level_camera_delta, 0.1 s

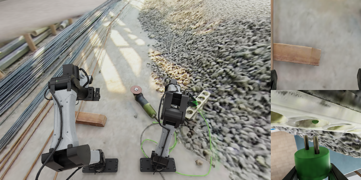R 374 666 457, 93 30 -22, 28 -16 95, 34. L -265 515 405, 1 89 46, 100 -1 -1, 98. Camera 821, -2 75 66, 100 3 0

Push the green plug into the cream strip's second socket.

R498496494493500497489 L500500500500500500501
